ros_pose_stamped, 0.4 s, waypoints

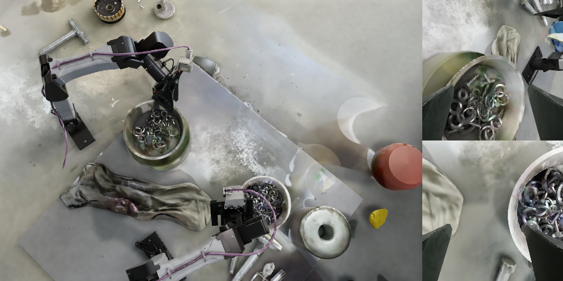R 314 -321 135, 35 55 -76, 85 -53 0, 87. L 364 74 253, 17 -84 -52, -49 -52 70, 87. Camera 246 -290 1242, 14 18 -97, 81 -59 1
right_pose: {position: {x: 0.3135, y: -0.3212, z: 0.1347}, orientation: {x: -0.821, y: -0.453, z: -0.305, w: 0.168}}
right_gripper: {position: 0.0870}
left_pose: {position: {x: 0.3635, y: 0.0739, z: 0.2530}, orientation: {x: 0.851, y: -0.184, z: 0.197, w: 0.451}}
left_gripper: {position: 0.0870}

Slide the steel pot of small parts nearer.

right_pose: {position: {x: 0.3565, y: -0.4783, z: 0.1097}, orientation: {x: -0.884, y: -0.425, z: -0.173, w: 0.087}}
left_pose: {position: {x: 0.4374, y: -0.0190, z: 0.1411}, orientation: {x: 0.870, y: -0.167, z: 0.161, w: 0.435}}
